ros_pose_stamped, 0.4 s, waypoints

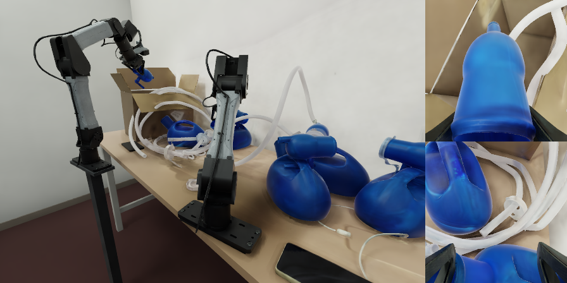R 482 2 167, 17 74 -65, 98 -7 17, 76. L 353 424 383, 63 35 -69, 15 -93 -33, 53. Camera -312 -514 333, 78 54 -30, 57 -82 0
right_pose: {position: {x: 0.4816, y: 0.0016, z: 0.1674}, orientation: {x: -0.638, y: -0.646, z: -0.355, w: 0.222}}
right_gripper: {position: 0.0760}
left_pose: {position: {x: 0.3528, y: 0.4243, z: 0.3831}, orientation: {x: -0.919, y: -0.014, z: -0.348, w: 0.187}}
left_gripper: {position: 0.0529}

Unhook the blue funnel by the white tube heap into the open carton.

right_pose: {position: {x: 0.5177, y: -0.0602, z: 0.2126}, orientation: {x: -0.666, y: -0.600, z: -0.404, w: 0.183}}
right_gripper: {position: 0.0821}
left_pose: {position: {x: 0.3938, y: 0.4997, z: 0.3466}, orientation: {x: -0.944, y: 0.092, z: -0.280, w: 0.148}}
left_gripper: {position: 0.0124}
